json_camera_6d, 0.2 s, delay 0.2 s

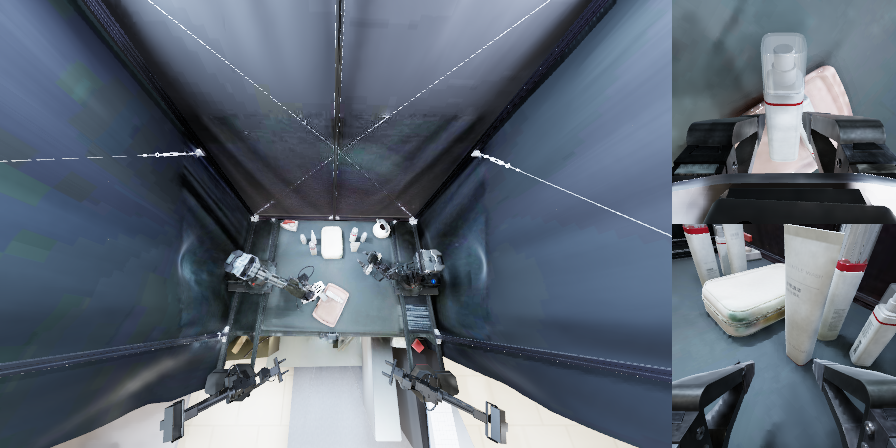R 163 210 1218, -68 -37 63, 65 -70 29, 53. L -95 405 1105, 29 30 91, 77 -63 -4, 27. Camera 1254, 2 -44 -90
{"right": {"position": [0.163, 0.210, 1.218], "rotation": [-0.329, -0.613, -0.718, 0.654, -0.696, 0.295], "gripper": 0.053}, "left": {"position": [-0.095, 0.405, 1.105], "rotation": [-0.564, -0.712, 0.418, 0.772, -0.635, -0.040], "gripper": 0.027}}

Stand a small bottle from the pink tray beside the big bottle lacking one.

{"right": {"position": [0.120, 0.256, 1.193], "rotation": [-0.364, -0.624, -0.691, 0.619, -0.717, 0.322], "gripper": 0.054}, "left": {"position": [-0.127, 0.340, 1.116], "rotation": [-0.405, -0.890, 0.209, 0.868, -0.446, -0.220], "gripper": 0.000}}
